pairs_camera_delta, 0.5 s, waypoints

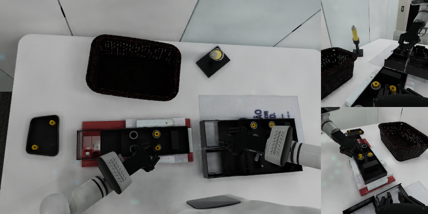R 201 96 782, -75 -11 65, 36 -90 25, 15. L -14 132 772, 70 -37 62, 54 83 -11, 15. Camera 858, 14 -22 -97

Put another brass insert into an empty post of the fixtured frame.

R: position x=+0 y=+0 z=+0 grip=+1 | L: position x=-2 y=+1 z=+6 grip=-15
